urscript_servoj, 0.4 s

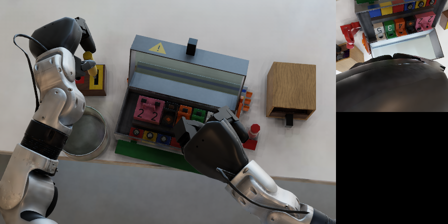R joints -25 -47 47 -33 -85 9 16, 289 -33 171, 58 6 -81, 25 94 24, 0, tips -28 81 130, -25 84 122, -56 38 53. L joints -56 40 -33 21 21 43 -30, 410 180 154, 6 -52 -86, 99 13 -1, 15, tips 28 72 126, 28 94 123, 58 42 50. Camera 44 21 1020, 30 2 -95, 5 -100 0
servoj([-0.4444, -0.8183, 0.8231, -0.5827, -1.4922, 0.1653, 0.2713]) # right
rq_move(255) # right
set_thumb([-0.028, 0.081, 0.130]) # right
set_index([-0.025, 0.084, 0.122]) # right
set_middle([-0.056, 0.038, 0.053]) # right
servoj([-0.9845, 0.7048, -0.5762, 0.3731, 0.3717, 0.7588, -0.5247]) # left
rq_move(216) # left
set_thumb([0.028, 0.072, 0.126]) # left
set_index([0.028, 0.094, 0.123]) # left
set_middle([0.058, 0.042, 0.050]) # left

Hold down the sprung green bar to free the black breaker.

servoj([-0.4263, -0.7999, 0.8404, -0.5658, -1.5236, 0.1746, 0.2569]) # right
set_thumb([-0.028, 0.081, 0.129]) # right
servoj([-0.9711, 0.7190, -0.5638, 0.3121, 0.3650, 0.7849, -0.5484]) # left
rq_move(255) # left
